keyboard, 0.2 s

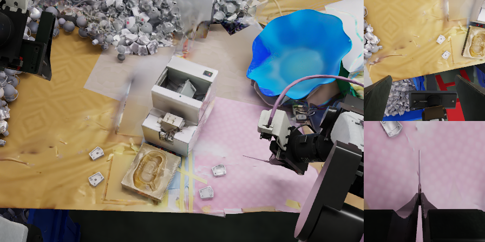R 207 745 370, -64 71 29, 34 -8 94, 3. L -277 485 422, 12 87 48, 97 0 -25, 87. Camera 802, 0 84 54, 100 0 0

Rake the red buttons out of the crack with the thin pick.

R> a24 r8 s15 k1 q1 l7 x3
